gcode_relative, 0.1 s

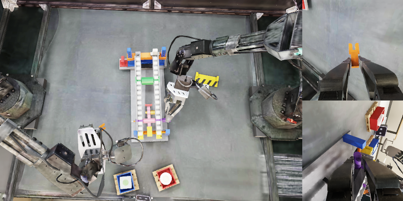R -47 -71 67, -79 18 -58, -59 -4 80, 12. L -108 152 84, 63 1 -78, -76 -18 -62, 12. Camera -209 -11 784, 29 0 -96, 3 -100 1

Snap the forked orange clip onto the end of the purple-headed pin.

T1 G91 G1 X0.0 Y0.0 Z0.0 A0.0 B0.0 C0.0 S0.0
T2 G91 G1 X1.2 Y-2.2 Z2.0 A2.2 B1.2 C-3.2 S0.0
